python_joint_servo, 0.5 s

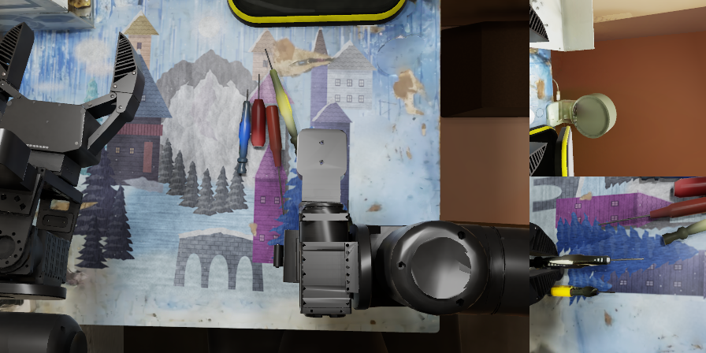R joints -38 -30 81 -118 -135 3 -90, 205 -3 53, -11 5 -99, -9 -100 -4, 14. L joints 19 11 3 -137 10 38 -6, 476 211 224, 95 -20 -26, -20 -98 1, 94. Camera 305 -17 853, 0 9 -100, -9 -99 -9
right.servo_j([-0.660, -0.525, 1.412, -2.060, -2.355, 0.056, -1.563])
right.gripper.move(0.014)
left.servo_j([0.331, 0.190, 0.051, -2.386, 0.177, 0.656, -0.101])
left.gripper.move(0.094)

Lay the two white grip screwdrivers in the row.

right.servo_j([-0.709, -0.493, 1.599, -2.057, -2.260, -0.118, -1.514])
right.gripper.move(0.000)
